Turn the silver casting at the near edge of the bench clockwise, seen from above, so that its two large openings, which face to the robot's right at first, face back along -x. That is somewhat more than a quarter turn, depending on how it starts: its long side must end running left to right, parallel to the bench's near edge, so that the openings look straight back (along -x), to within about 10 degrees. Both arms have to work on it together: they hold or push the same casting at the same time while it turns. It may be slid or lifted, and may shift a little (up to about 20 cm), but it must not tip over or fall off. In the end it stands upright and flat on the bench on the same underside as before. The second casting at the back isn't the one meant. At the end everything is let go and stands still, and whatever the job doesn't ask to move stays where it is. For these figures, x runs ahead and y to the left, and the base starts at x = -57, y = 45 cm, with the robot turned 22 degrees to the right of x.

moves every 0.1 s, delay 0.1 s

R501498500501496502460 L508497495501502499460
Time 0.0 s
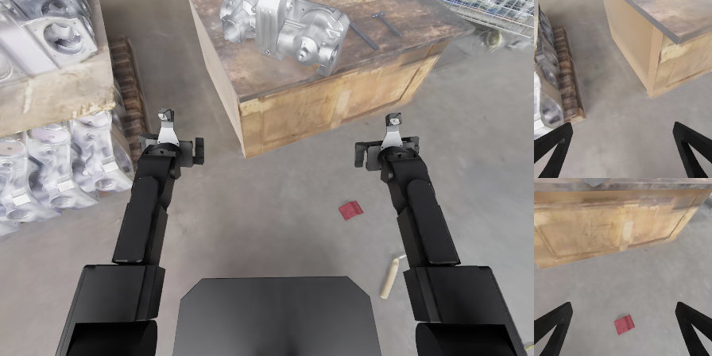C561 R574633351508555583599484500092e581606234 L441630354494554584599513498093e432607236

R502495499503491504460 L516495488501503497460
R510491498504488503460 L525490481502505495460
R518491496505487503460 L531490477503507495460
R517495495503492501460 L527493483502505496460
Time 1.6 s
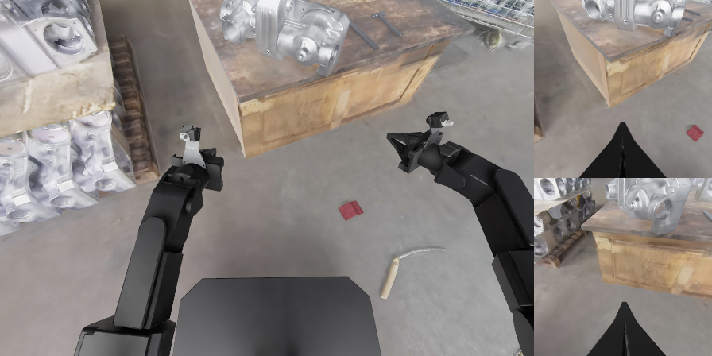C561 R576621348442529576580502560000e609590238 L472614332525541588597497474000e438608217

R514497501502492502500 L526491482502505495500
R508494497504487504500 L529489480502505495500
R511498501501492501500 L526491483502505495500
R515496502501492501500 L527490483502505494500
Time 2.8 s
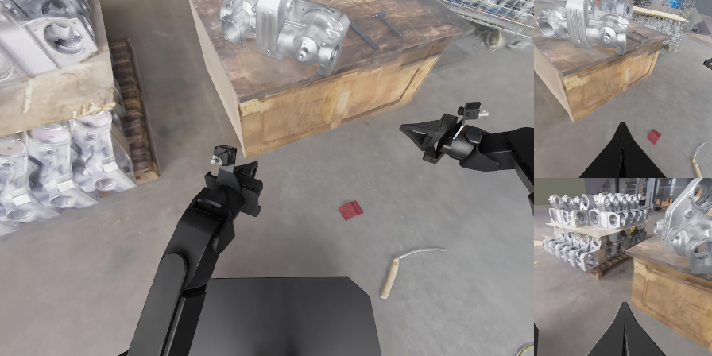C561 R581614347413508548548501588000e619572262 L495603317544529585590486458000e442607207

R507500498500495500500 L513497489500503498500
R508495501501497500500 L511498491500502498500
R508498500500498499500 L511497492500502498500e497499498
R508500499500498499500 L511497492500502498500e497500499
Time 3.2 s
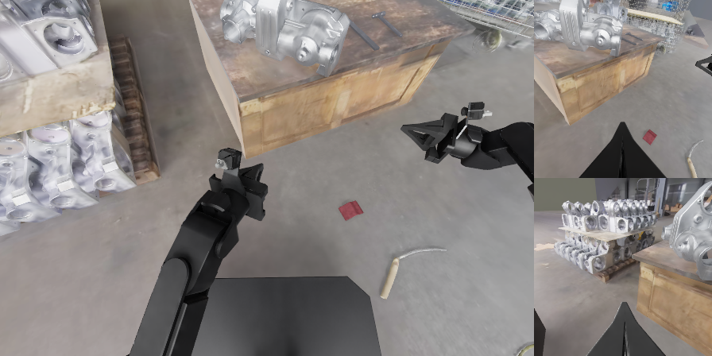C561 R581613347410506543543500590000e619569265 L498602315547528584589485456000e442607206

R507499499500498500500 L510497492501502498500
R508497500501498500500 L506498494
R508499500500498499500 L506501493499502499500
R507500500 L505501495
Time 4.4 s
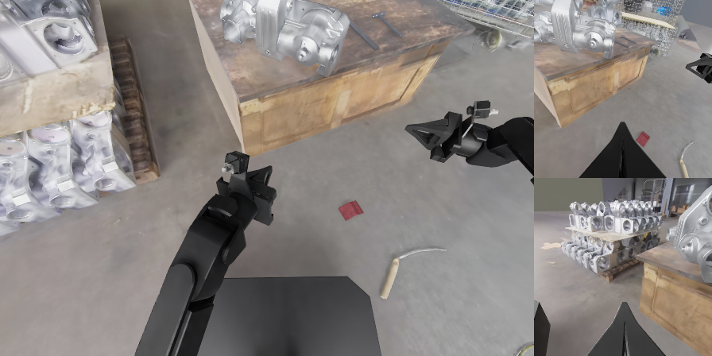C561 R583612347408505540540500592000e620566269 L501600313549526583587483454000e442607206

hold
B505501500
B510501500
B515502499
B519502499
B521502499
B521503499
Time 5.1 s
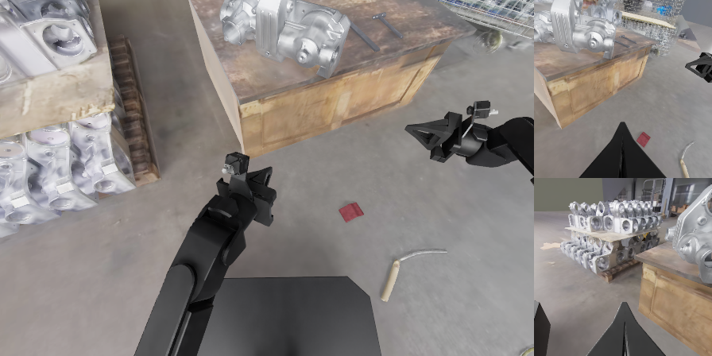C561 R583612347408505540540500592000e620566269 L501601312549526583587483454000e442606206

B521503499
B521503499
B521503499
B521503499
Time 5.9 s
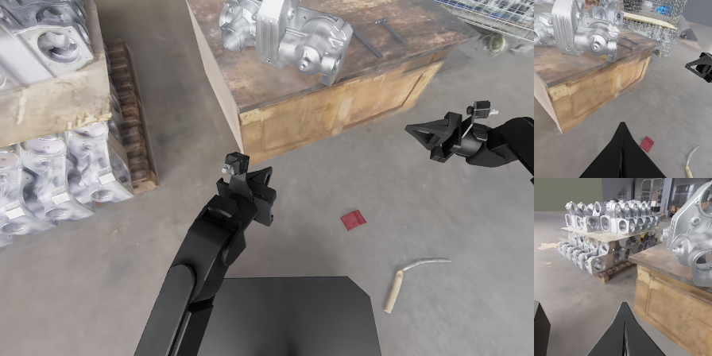C561 R583612347408505540540500592000e620566268 L501601312549526583587483454000e442606205

B520503499
B521502499
B521502499
B521502499
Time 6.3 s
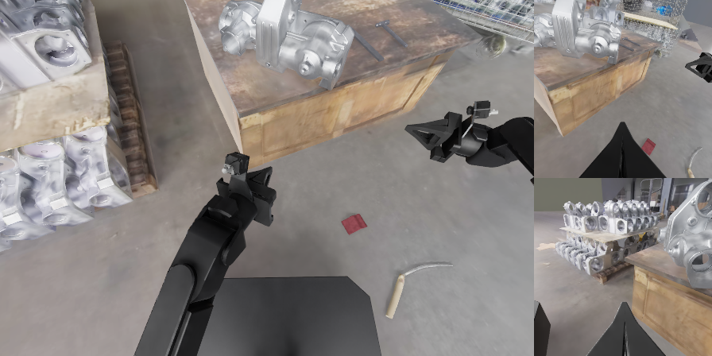C561 R583612347408505540540500592000e620566269 L501601312549526583587483454000e442606206

B521503499
B521503499
B521503499
B521503500
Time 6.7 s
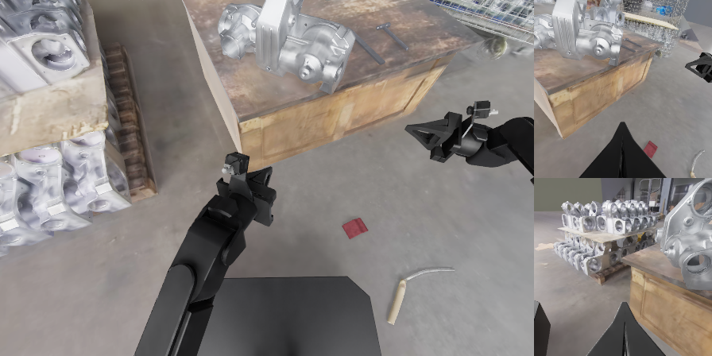C561 R583612347408505540540500592000e620566269 L501601312549526583587483454000e442606206

B521503499
B521503499
B521503499
B521503499
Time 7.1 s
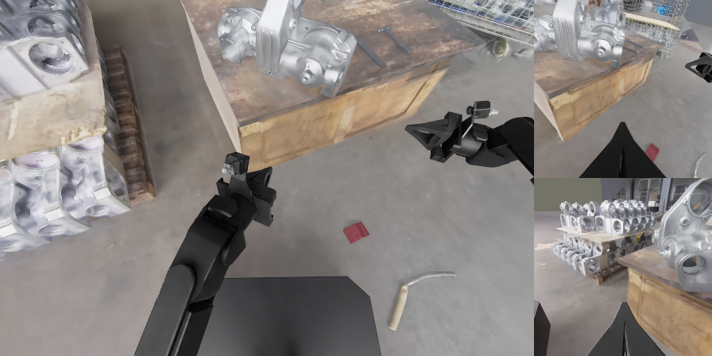C561 R583612347408505540540500592000e620566269 L501601312549526583587483454000e442606206

B521503499
B521503499
B520503499
B520503499
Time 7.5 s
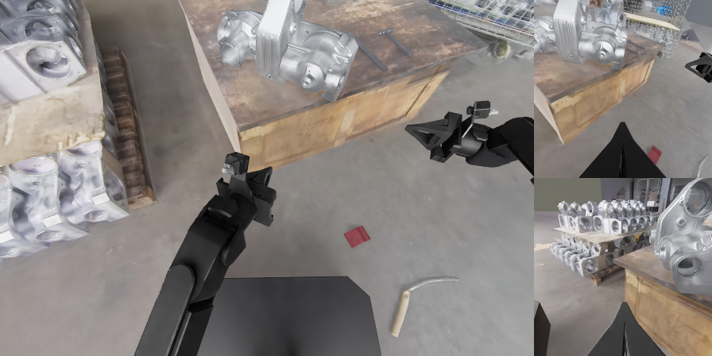C561 R583612347408505540540500592000e620566268 L501601312549526583587483454000e442606205

B520503499
B521503499
B521503499
B521503499
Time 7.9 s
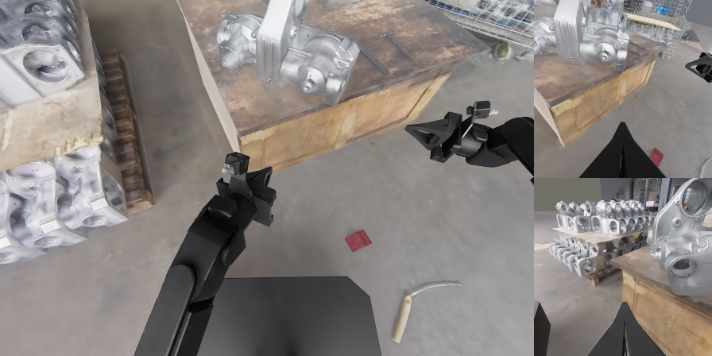C561 R583612347408505540540500592000e620566269 L501601312549526583587483454000e442606206

B521503499
B521503499
B521503499
B521502499
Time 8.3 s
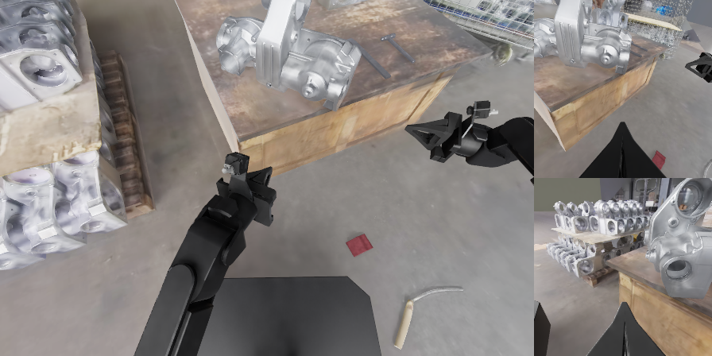C561 R583612347408505540540500592000e620566269 L501601312549526583587483454000e442606206

B521502499
B521503499
B521503499
B521503499
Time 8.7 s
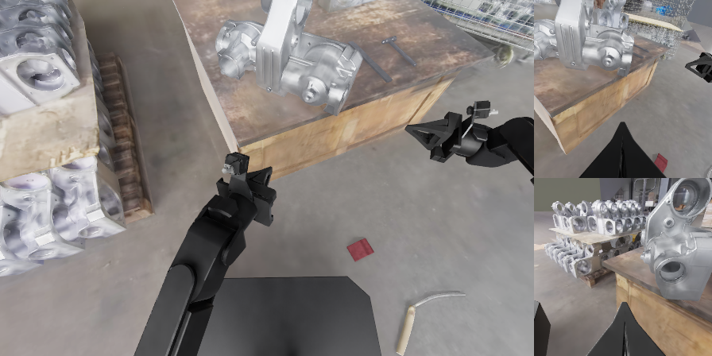C561 R583612347408505540540500592000e620566269 L501601312549526583587483454000e442606206

B521503499
B521503499
B521503499
B520503499
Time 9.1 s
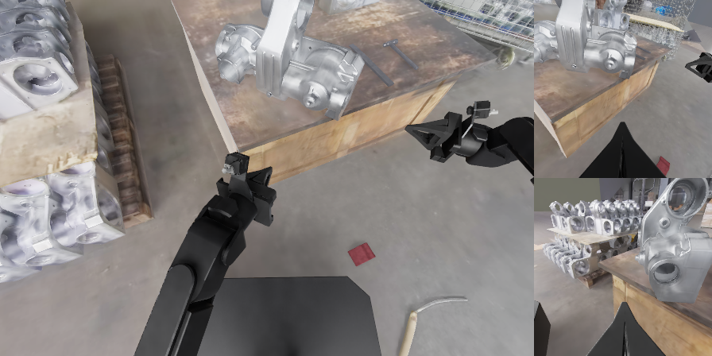C561 R583612347408505540540500592000e620566268 L501601312549526583587483454000e442606205

B520503499
B520503499
B521503499
B521503500
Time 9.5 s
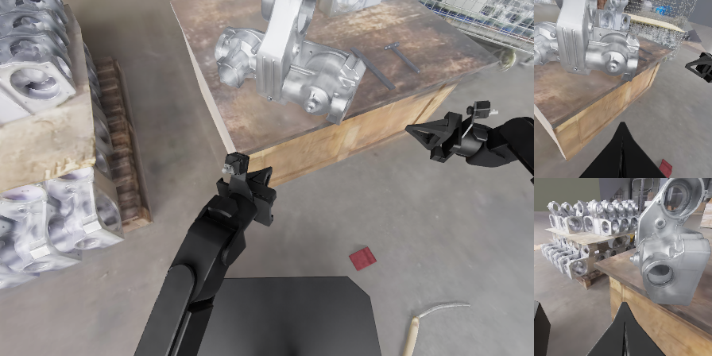C561 R583612347408505540540500592000e620566269 L501601312549526583587483454000e442606206

B521503500
B521503499
B521503499
B521503499
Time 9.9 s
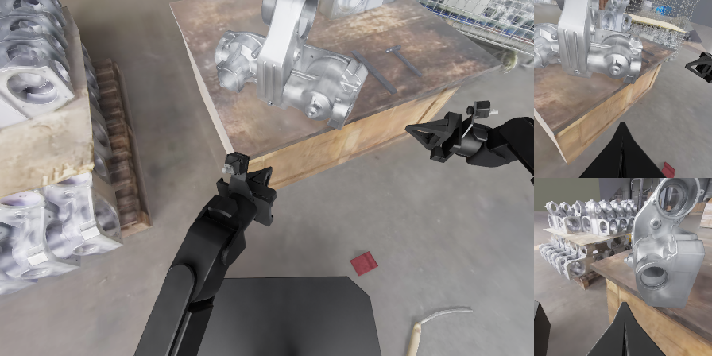C561 R583612347408505540540500592000e620566269 L501601312549526583587483454000e442606206

B521503499
B521502499
B521502499
B521502499
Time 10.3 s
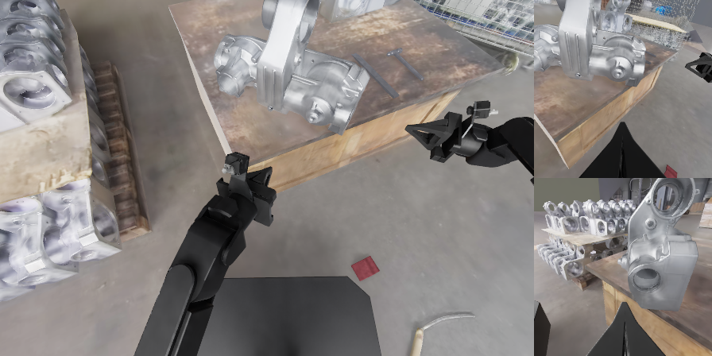C561 R583612347408505540540500592000e620566269 L501601312549526583587483454000e442606206

B521503499
B521503499
B520503499
B520503499
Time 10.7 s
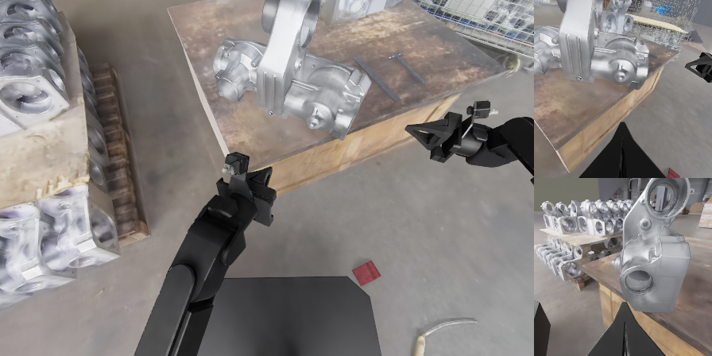C561 R583612347408505540540500592000e620566268 L501601312549526583587483454000e442606205

B520503499
B521503499
B521503499
B521503499
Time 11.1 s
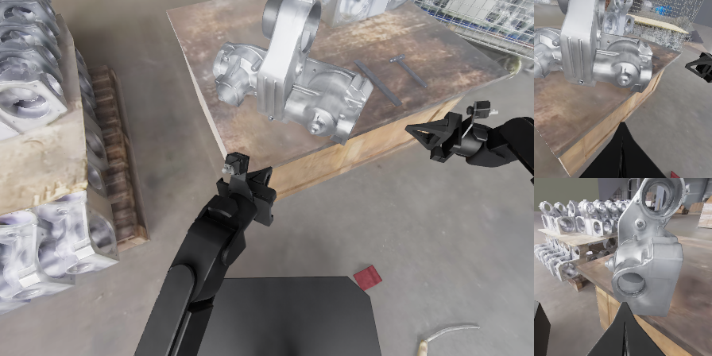C561 R583612347408505540540500592000e620566269 L501601312549526583587483454000e442606206

B521503499
B521503499
B521503499
B521503499
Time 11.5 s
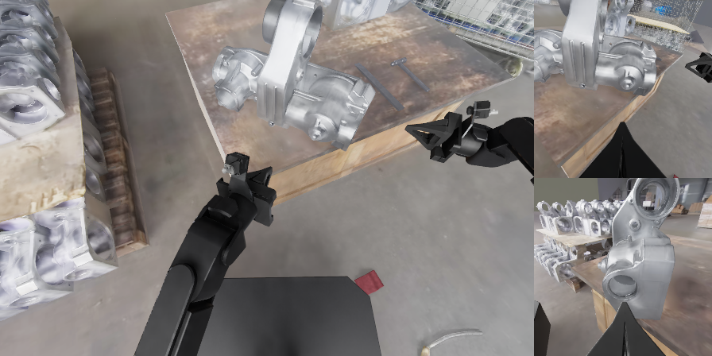C561 R583612347408505540540500592000e620566269 L501601312549526583587483454000e442606206

B521503499
B521503499
B521503499
B520503499
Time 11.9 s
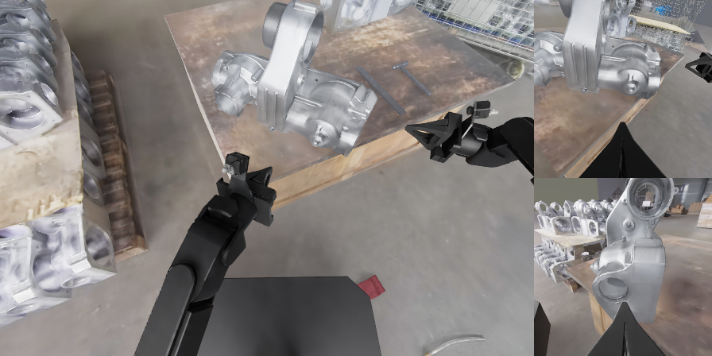C561 R583612347408505540540500592000e620566268 L501601312549526583587483454000e442606206

B520503499
B520503499
B521503499
B521503499
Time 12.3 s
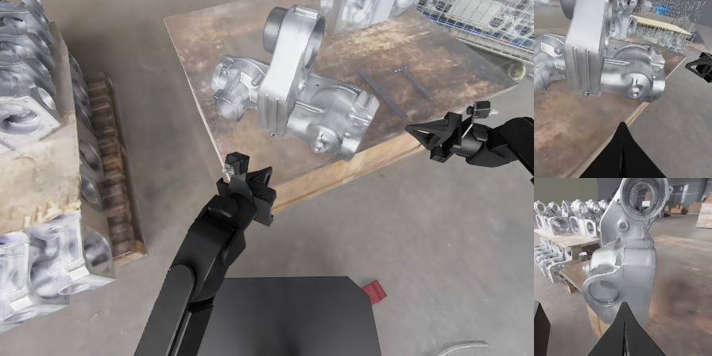C561 R583612347408505540540500592000e620566269 L501601312549526583587483454000e442606206

B521503499
B521503499
B521503499
B521503500
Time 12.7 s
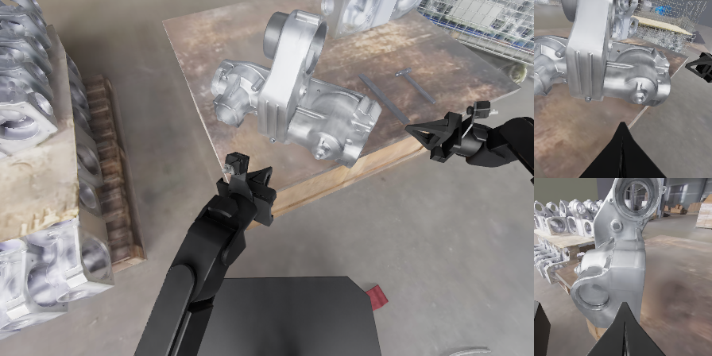C561 R583612347408505540540500592000e620566269 L501601312549526583587483454000e442606206

B521503499
B521502499
B521502499
B521502499
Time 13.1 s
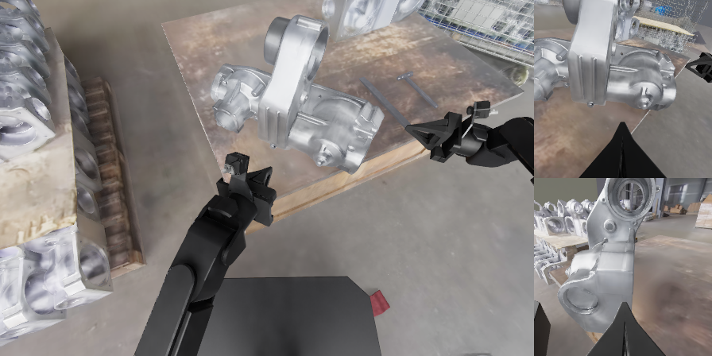C561 R583612347408505540540500592000e620566269 L501601312549526583587483454000e442606206

B520503499
B520503499
B520503499
B521503499
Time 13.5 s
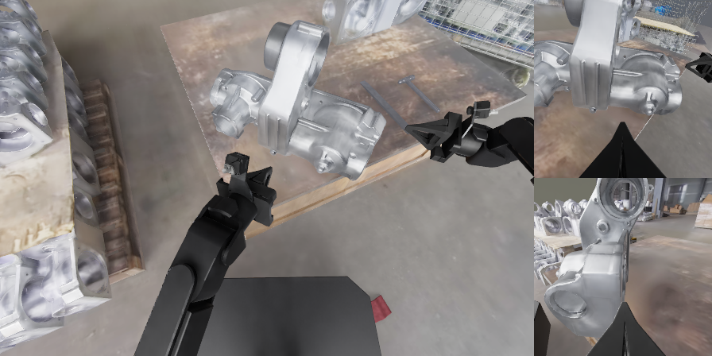C561 R583612347408505540540500592000e620566269 L501601312549526583587483454000e442606206

B521503499
B521503499
B521503499
B521503499
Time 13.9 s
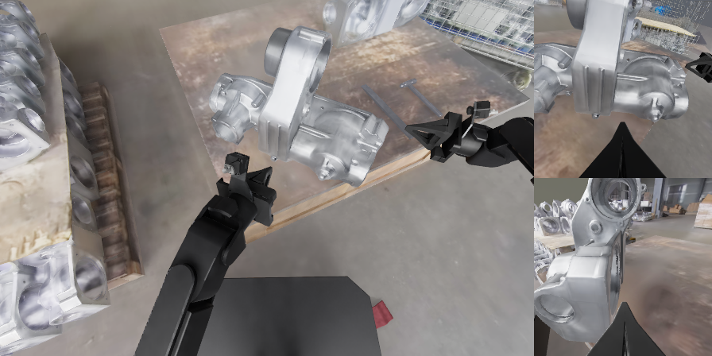C561 R583612347408505540540500592000e620566269 L501601312549526583587483454000e442606206

B521503499
B521503499
B521503499
B521503500
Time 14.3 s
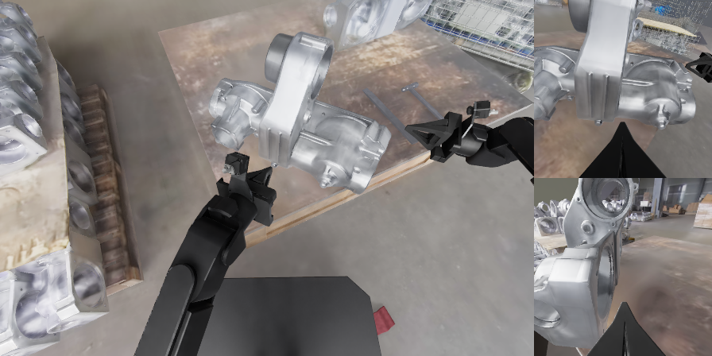C561 R583612347408505540540500592000e620566269 L501601312549526583587483454000e442606206

B521503499
B520503499
B520503499
B520503499
